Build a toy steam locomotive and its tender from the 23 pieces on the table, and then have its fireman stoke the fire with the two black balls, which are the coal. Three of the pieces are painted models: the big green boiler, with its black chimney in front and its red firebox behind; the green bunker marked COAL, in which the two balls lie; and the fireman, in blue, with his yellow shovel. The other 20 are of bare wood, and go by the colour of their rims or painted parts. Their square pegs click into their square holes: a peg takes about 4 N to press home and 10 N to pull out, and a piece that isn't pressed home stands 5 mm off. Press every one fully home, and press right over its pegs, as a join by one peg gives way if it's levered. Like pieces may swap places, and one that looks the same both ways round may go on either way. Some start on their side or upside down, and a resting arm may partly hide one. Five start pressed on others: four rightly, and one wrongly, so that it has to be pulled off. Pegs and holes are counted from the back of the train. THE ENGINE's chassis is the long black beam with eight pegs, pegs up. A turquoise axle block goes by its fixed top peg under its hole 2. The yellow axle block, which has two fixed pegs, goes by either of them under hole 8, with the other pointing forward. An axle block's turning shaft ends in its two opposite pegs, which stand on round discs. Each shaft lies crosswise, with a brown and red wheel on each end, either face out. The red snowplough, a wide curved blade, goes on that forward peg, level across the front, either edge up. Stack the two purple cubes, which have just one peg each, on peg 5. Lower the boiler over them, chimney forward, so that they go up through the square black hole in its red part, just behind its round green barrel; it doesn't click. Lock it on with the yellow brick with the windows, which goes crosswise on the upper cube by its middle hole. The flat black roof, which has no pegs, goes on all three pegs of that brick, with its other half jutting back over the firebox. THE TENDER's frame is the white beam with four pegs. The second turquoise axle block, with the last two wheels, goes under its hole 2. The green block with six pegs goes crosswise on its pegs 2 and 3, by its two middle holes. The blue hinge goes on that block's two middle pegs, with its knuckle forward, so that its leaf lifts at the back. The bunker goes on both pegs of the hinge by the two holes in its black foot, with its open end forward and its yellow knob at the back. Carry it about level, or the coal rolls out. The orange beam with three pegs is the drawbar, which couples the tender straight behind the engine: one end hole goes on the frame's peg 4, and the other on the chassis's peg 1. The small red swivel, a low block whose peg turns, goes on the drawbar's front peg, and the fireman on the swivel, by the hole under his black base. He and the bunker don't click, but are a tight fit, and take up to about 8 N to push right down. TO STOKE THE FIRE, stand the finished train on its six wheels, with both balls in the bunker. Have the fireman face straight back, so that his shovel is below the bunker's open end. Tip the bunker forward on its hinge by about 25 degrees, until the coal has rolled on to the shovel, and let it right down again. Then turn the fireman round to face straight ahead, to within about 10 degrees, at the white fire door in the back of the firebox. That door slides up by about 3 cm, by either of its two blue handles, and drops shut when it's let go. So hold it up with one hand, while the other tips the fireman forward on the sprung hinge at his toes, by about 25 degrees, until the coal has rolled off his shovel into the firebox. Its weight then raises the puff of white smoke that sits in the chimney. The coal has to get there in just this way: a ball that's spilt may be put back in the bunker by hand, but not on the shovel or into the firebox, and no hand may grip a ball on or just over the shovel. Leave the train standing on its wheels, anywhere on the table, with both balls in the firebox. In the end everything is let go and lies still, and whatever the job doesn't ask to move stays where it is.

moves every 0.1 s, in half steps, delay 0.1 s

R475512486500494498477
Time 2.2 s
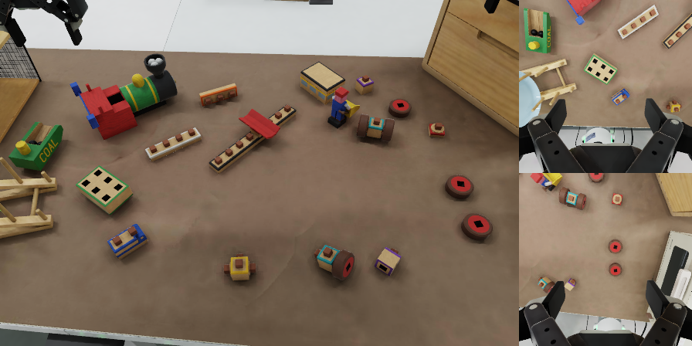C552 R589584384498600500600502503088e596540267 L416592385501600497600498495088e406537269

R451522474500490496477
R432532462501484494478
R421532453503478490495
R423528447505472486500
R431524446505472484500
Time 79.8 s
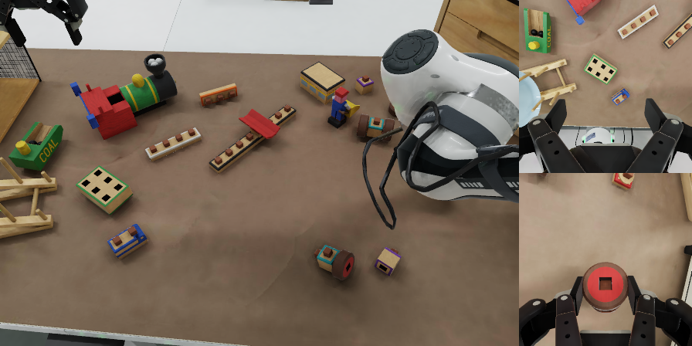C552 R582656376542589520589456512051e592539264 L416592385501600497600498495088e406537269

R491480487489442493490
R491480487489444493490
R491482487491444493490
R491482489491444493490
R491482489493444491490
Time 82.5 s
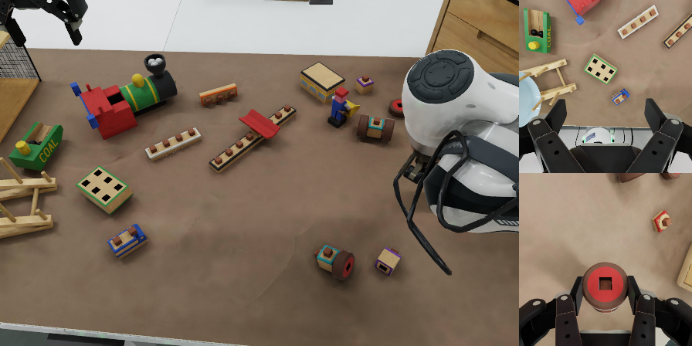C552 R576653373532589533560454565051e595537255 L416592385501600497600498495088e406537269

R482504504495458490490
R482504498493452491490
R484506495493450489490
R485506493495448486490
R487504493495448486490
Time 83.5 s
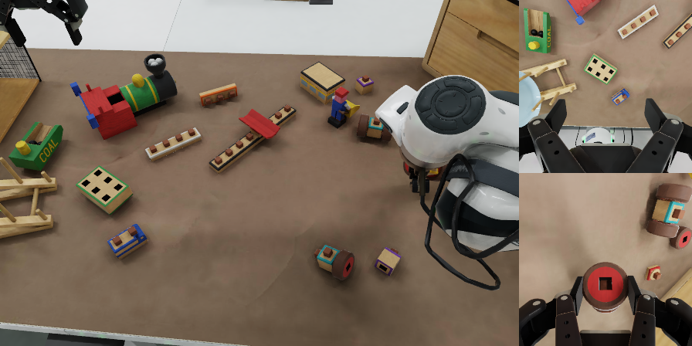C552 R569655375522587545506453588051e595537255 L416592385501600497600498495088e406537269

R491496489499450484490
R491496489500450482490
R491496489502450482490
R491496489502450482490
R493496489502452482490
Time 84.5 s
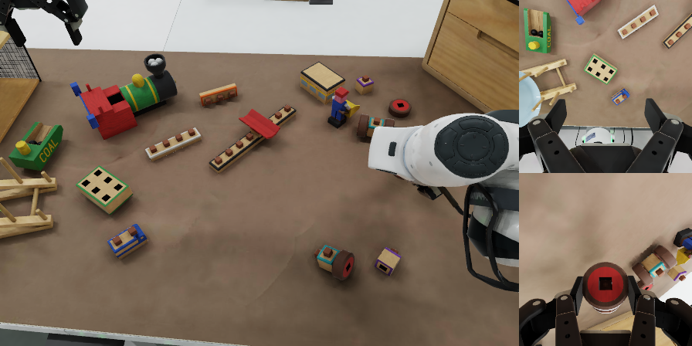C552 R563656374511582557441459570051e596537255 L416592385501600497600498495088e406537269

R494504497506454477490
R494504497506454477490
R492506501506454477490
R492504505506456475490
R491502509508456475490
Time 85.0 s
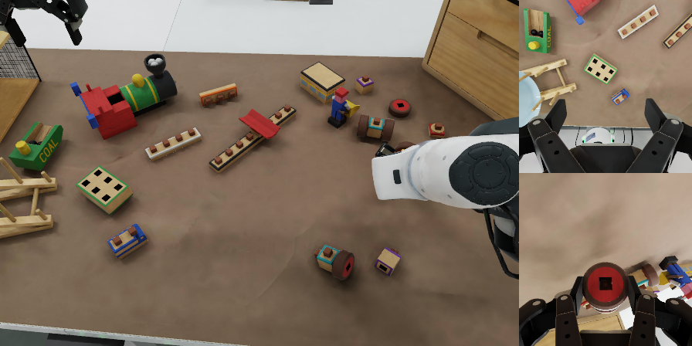C552 R562658372505578562418468547051e596537256 L416592385501600497600498495088e406537269

R489502513508456475490
R489502515510456475490
R489502515510458477490
R489502515510460477490
R485502515510462477490
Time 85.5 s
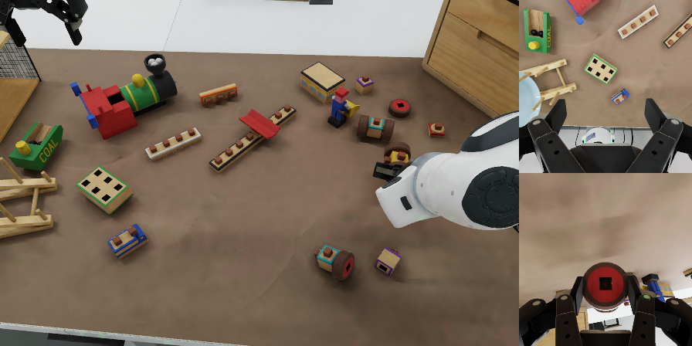C552 R561659371501574567403484519051e596538258 L416592385501600497600498495088e406537269

R483504516512462477490
R479504514514460477490
R477510514511472485490
R479514516507486493490
R482514518504496500490
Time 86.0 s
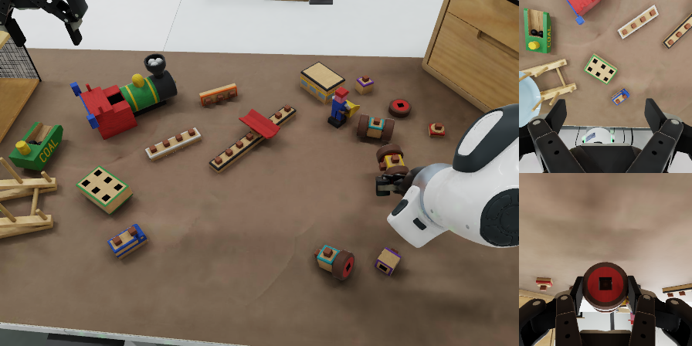C552 R561662371495571570400500494051e595538260 L416592385501600497600498495088e406537269

R484514518
R484512520504502504490
R484512520506502503490
R484510518506502503490
R484506518506504503490
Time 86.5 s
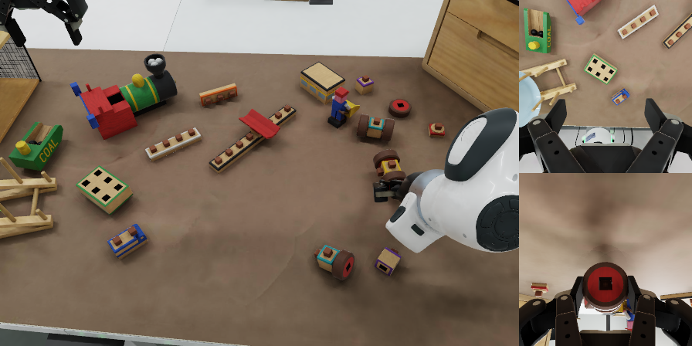C552 R561666371495571570400501492051e593539263 L416592385501600497600498495088e406537269

R484498518504504504490
R486494517504504504490
R486490517505504506490
R486490517505504506490
R485490515505504506490
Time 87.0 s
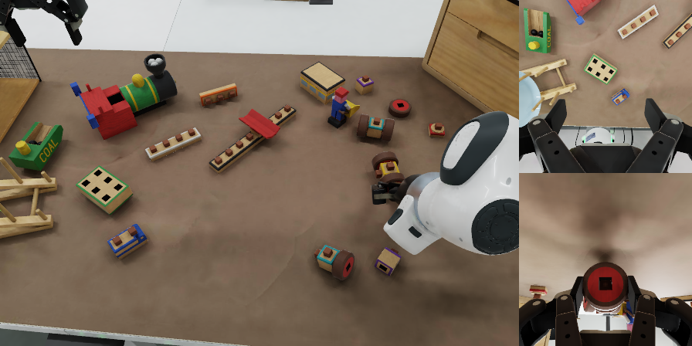C552 R560667371495571570400501492051e593539265 L416592385501600497600498495088e406537269

R487492513504502504490
R493496509
R498500504
hold
R504500502
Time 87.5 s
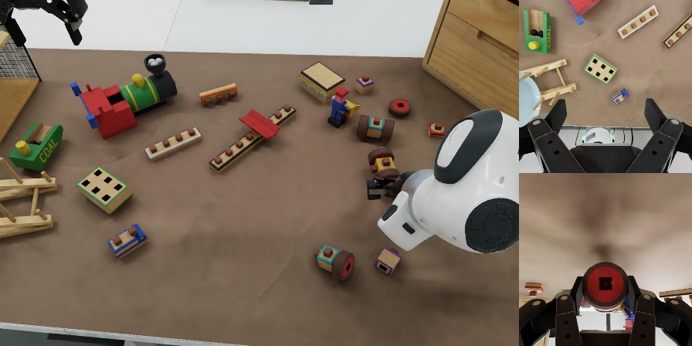C552 R558666373495570571400499493051e592539265 L416592385501600497600498495088e406537269

R504500500
hold
hold
hold
hold
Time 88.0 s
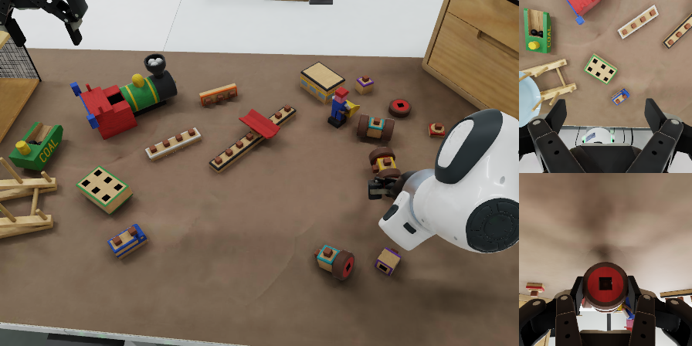C552 R559666373495570571400500493051e592540265 L416592385501600497600498495088e406537269

R500504498500500502490
R498508498499500506490
R498512498499500508490
R496514500497500510490
R494514501497500508490
R494514501
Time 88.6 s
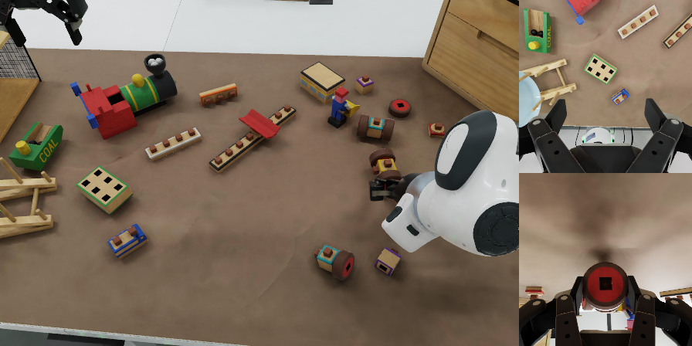C552 R559668373492569572400496493051e592540266 L416592385501600497600498495088e406537269

R492512499
R492510499
R492510499
R494510499
R494508499
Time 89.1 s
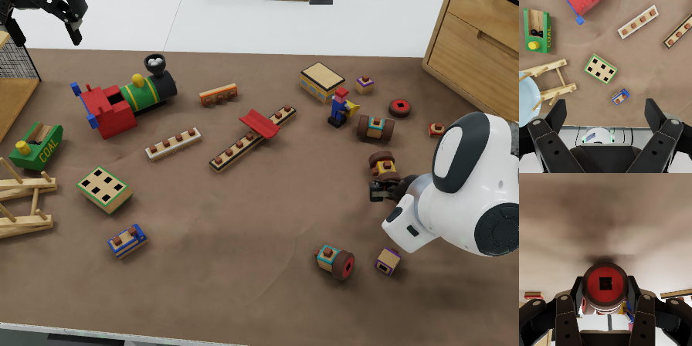C552 R559669373491570571400494493051e591540267 L416592385501600497600498495088e406537269

R494504499
R494502499
R494502499
R494502499
R494502499
R498502500
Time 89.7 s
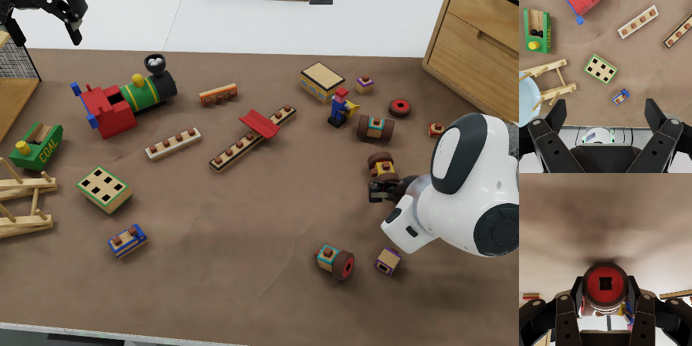C552 R558670373491570571400494493051e591540268 L416592385501600497600498495088e406537269

hold
R504502502
R504502500
R504502500
R504502500
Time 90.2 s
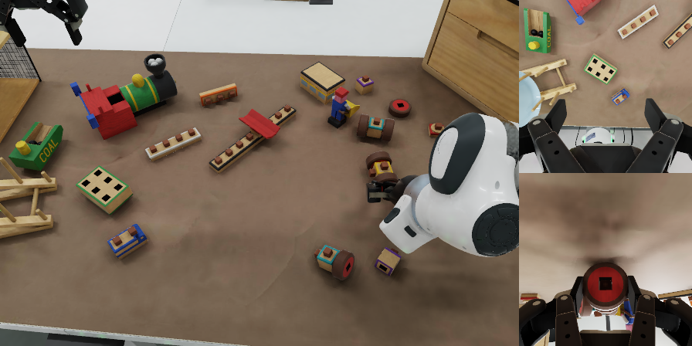C552 R558670373491570571400494493051e591540268 L416592385501600497600498495088e406537269

R504502500
R504502500
R502502498
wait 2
R500500498
R500498498
R500498500500500500514
R500498498500500500514
R500498500500500500514
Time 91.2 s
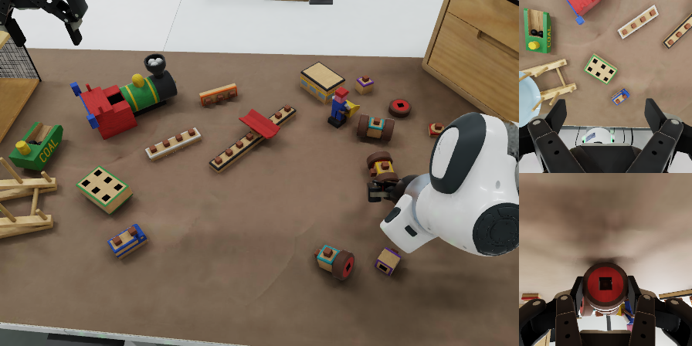C552 R558670373491570571400494493053e591540268 L416592385501600497600498495088e406537269

R500498500500500500509
hold
R498496500
R498496500
R498496500
R498496500
R498496500
R498496498
R498496498
R498496498
R498496498
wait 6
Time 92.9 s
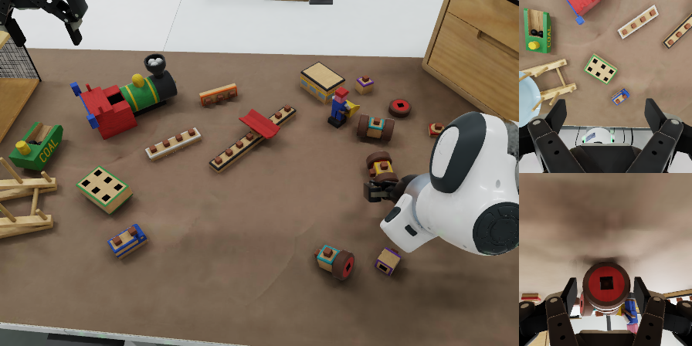C552 R558670374491570571400494493065e591540268 L416592385501600497600498495088e406537269

hold
hold
hold
R500472498 L519512506502490498466
R502442498 L535524511504482498466
R502424500 L548530516504476496468
